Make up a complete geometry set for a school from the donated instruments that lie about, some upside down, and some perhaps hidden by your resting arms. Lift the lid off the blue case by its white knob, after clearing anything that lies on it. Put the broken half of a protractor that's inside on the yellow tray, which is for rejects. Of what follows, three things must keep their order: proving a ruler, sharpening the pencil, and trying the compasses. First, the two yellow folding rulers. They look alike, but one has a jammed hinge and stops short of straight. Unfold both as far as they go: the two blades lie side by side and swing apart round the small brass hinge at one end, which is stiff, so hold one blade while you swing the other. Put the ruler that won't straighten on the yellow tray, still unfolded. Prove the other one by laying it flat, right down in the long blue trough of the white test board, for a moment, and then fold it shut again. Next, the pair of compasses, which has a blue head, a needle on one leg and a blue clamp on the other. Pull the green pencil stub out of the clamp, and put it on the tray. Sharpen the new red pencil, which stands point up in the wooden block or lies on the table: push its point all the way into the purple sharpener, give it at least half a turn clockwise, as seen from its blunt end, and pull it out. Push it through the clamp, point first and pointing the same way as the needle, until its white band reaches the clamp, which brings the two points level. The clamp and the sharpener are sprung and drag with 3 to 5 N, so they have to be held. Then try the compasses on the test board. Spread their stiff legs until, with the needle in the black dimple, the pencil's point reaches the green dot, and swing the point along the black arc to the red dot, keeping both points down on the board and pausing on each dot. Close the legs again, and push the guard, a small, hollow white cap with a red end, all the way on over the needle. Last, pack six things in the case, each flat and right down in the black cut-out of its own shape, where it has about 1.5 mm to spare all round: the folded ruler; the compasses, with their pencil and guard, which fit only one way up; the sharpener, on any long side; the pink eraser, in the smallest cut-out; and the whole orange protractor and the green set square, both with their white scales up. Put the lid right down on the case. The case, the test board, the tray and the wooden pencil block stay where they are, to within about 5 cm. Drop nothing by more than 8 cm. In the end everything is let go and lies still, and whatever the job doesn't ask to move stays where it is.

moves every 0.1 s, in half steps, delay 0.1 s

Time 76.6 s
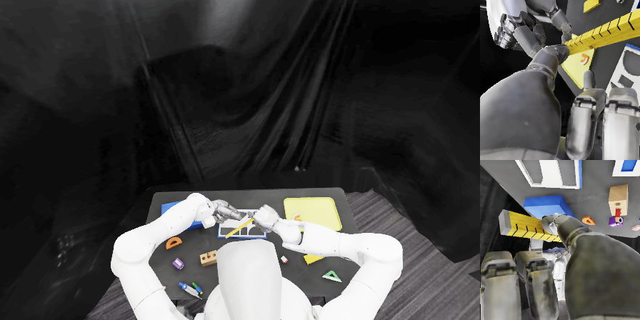C548 R509754386464583543544556430008e611699322 L492751387582540458489581557034e409685323

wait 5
L512510495496496496500
L523520488491492489500
L528518484495496493500
L527514486
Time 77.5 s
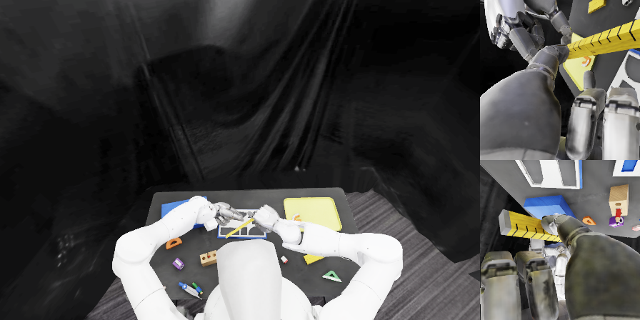C548 R509754386464583543544556430008e611699322 L496753385584535460491584554034e410687323

L521508490
L513506493
L508504497
L506502497e508490505
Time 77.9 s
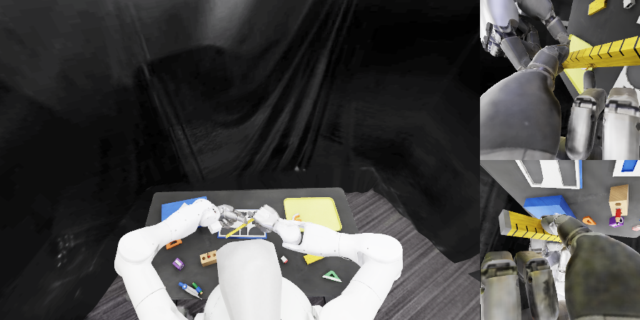C548 R509754386464583543544556430008e611699322 L499755383584535460491584554034e411687324

Le508490505
hold
hold
hold
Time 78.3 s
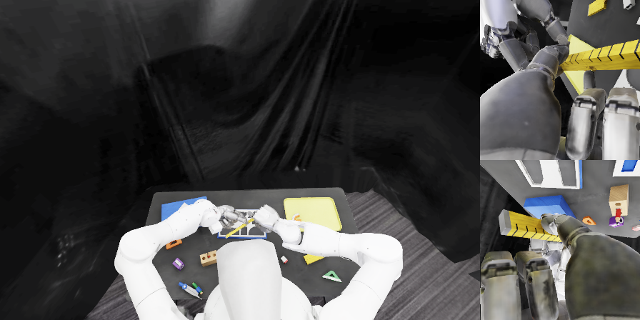C548 R509754386464583543544556430008e611699322 L500755383584535460491584554034e412686325

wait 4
L500500500500500500464
L500500500500500500464
L500500500500500500486
L500500500500500500486
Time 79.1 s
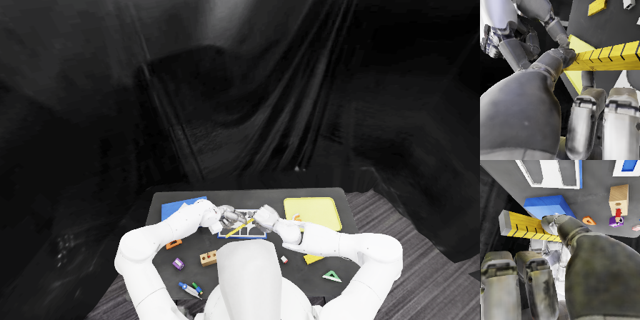C548 R509754386464583543544556430008e611699322 L500755383584535460491584554017e412686325

L500500500500500500486
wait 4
R500500500500500500519
R500500500500500500519
R500500500500500500511
hold
hold
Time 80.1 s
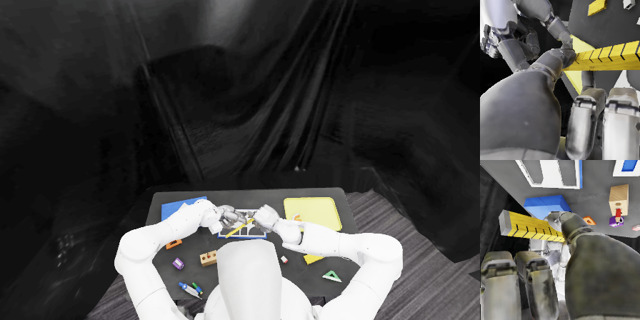C548 R509754386464583543544556430021e611699322 L500755383584535460491584554017e412686325

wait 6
R507484493
R513470485
R514464481
R514464481
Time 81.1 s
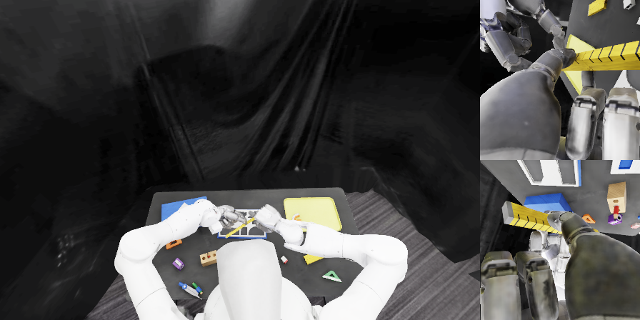C548 R511750384464583543544556430021e613697320 L500755383584535460491584554017e411686324

R509470491 L453506484519506510490
R502476498 L405512465539514518490
R500476500 L401524461548516522490
R500476500 L416534456552516525490
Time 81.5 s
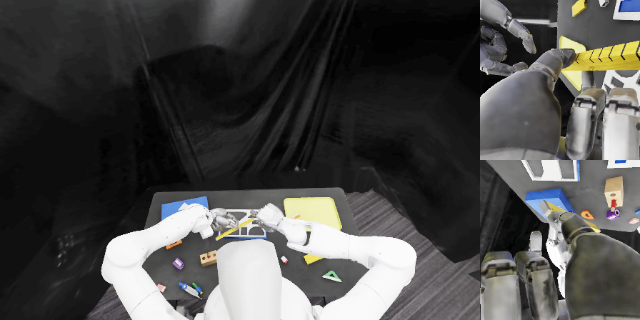C548 R512744382464583543544556430021e616695317 L488757378577551462488570570017e404683318

R498476500 L464554455554518525490
R498476500 L510572457556518525490
R498490500 L548578460546516522490
R498504500 L569580466538514520490
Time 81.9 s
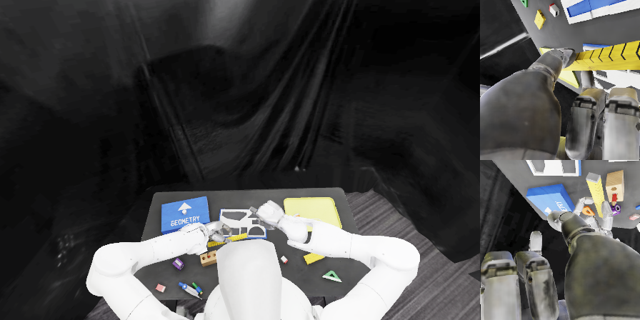C548 R512739383464583543544556430021e616693317 L483770369561577480489533594017e399684313

R498516500 L581578469535512517490
R500522500e498518500 L587576472529512515490
R500524500e498520500 L581570475525510512490
R498524500 L572566478521508512490
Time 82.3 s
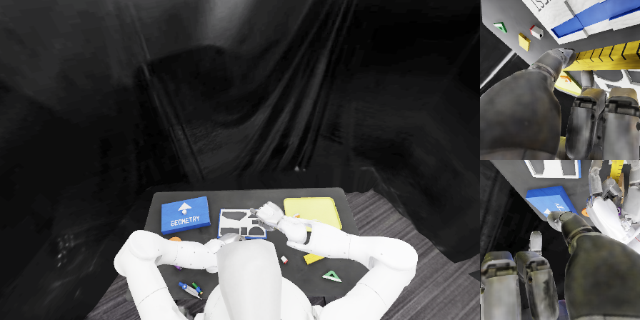C548 R512742383464583543544556430021e616695317 L498785363550586495494510599017e412690325

R496522500 L543562486511506507490
R498524500 L517558493
R500514498 L504532498
L502508498
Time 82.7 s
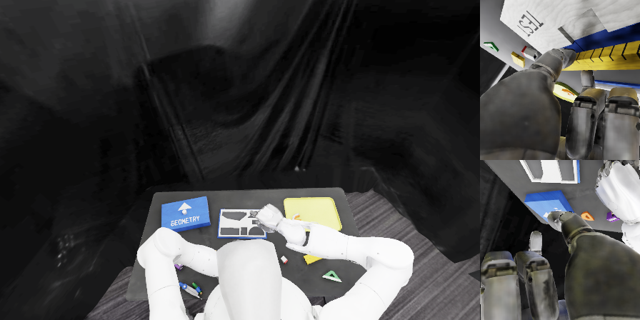C548 R512747383464583543544556430021e615697318 L508799361546589501497500600017e426700332

hold
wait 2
L502502498504500498490
L502504496506500499490
L500506496506498501490
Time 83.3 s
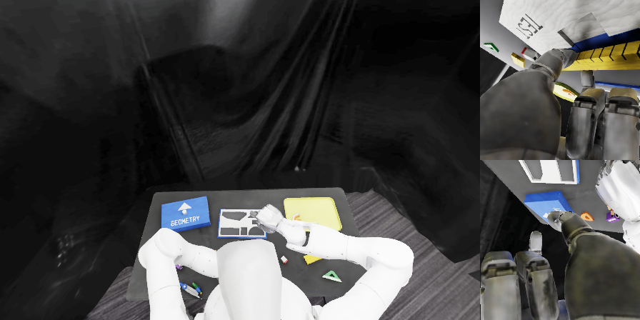C548 R512748383464583543544556430021e615698318 L508800360546589503498498600017e427701332

L500506498
L500508498
L500506500e490514495
Le489514493
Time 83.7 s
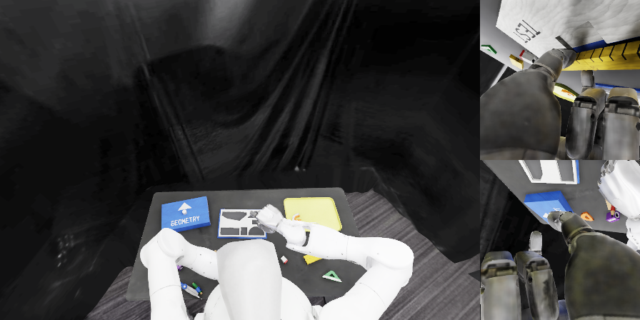C548 R512748383464583543544556430021e615698318 L508801360546589505497496600017e427702332

L500504500
L500506500
L500506500
hold
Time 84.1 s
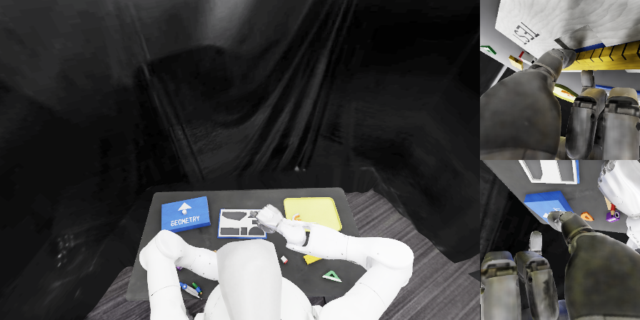C548 R512748383464583543544556430021e615698318 L508802360546589505497496600017e426704332

hold
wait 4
L500500500500500500514
L500500500500500500513
L500500500500500500510
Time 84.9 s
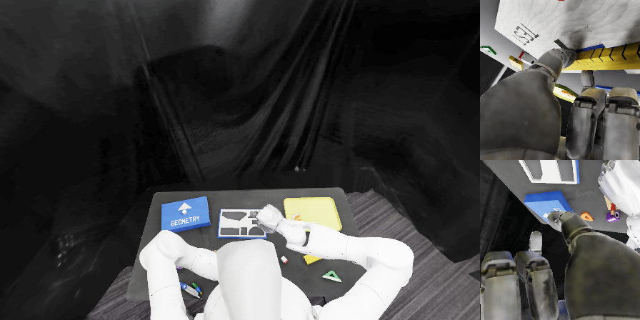C548 R512748383464583543544556430021e615698318 L508802360546589505497496600020e426704332

hold
hold
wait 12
L500500500500500500474
L500500500500500500474
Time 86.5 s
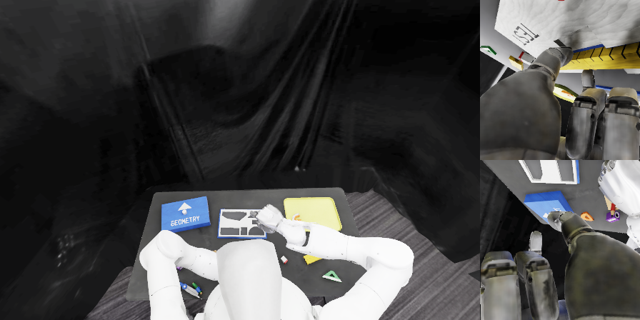C548 R512748383464583543544556430021e615698318 L508802360546589505497496600020e426704332

L500500500500500500486
L500500500500500500486
L500500500500500500486
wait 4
R504502500502498500505 L500486500
R508504499502498500505 L500472500
R508506497 L495448508491504493490
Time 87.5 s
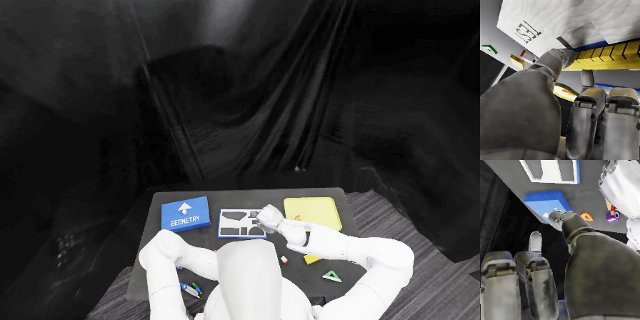C548 R512748383464582544544557431024e615698317 L508800360546589505497496600017e425703331

R508506497502498502500 L491430515481508486490
R508504497 L483424531464510481490
R510504497500498500500 L480426538448512477490
R509506495502496500500 L478424544444500479490
